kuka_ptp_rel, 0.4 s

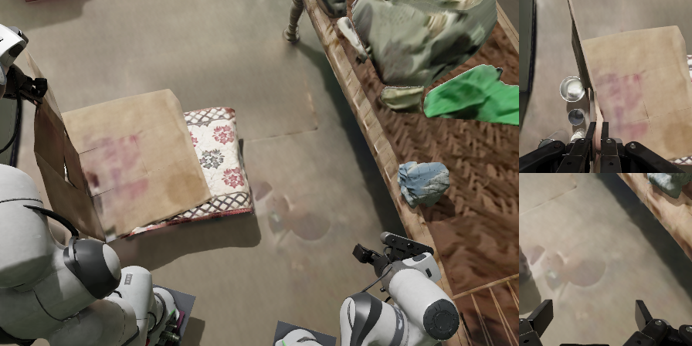R joints -5 -63 -7 -162 -1 125 -8, 343 -335 488, 45 1 -89, -3 -100 -3, 88. L joints 104 1 -62 -87 -2 98 15, 453 670 623, 18 8 -98, 44 -90 1, 9. Camera 140 50 1373, 36 0 -93, 26 -96 10

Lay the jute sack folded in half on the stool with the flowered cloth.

R: GRIP(88.4)
L: PTP_REL {A1 -8.04, A2 -5.02, A3 -0.29, A4 -7.44, A5 -2.98, A6 5.43, A7 -7.36}
L: GRIP(0.5)
